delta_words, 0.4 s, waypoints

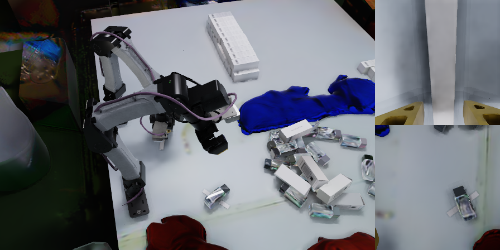R 83 767 545, 46 88 14, 32 -1 -95, 94. L -99 1066 779, -1 100 1, -100 -1 8, 28. Camera 1086, 0 80 60, 100 0 0

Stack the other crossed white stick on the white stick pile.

R right 0 L left 3 up 30 away 9 ccw 4 open 7
